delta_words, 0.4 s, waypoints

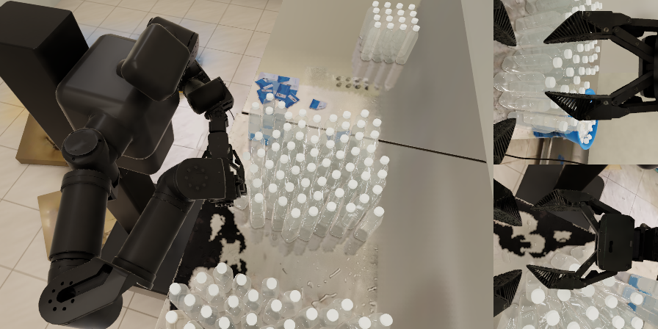R -60 832 449, -3 92 40, 99 -1 11, 57. L -78 878 455, 3 34 -94, -100 0 -4, 86. Camera 1148, 0 84 55, 100 0 0

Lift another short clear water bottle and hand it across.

R right 8 down 56 near 129 cw 19 tipleft 1 open 1 L tipaway 0 close 1
